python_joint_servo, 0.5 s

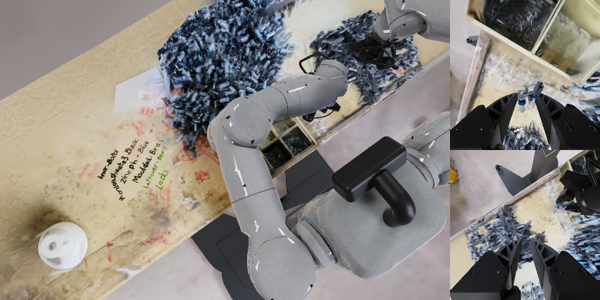R joints -89 23 75 -122 -1 -31 64, 293 -359 182, 0 0 -100, 50 86 0, 16. L joints -1 -106 27 -79 37 -42 -41, 290 -202 42, 7 -13 -99, 87 50 0, 39. Camera 111 250 1176, 18 -12 -98, -57 -82 -1
right.servo_j([-1.550, 0.397, 1.316, -2.129, -0.010, -0.544, 1.123])
right.gripper.move(0.016)
left.servo_j([-0.018, -1.848, 0.477, -1.386, 0.643, -0.734, -0.723])
left.gripper.move(0.039)

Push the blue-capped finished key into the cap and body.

right.gripper.move(0.015)
left.servo_j([0.008, -1.858, 0.494, -1.362, 0.666, -0.731, -0.708])
left.gripper.move(0.000)
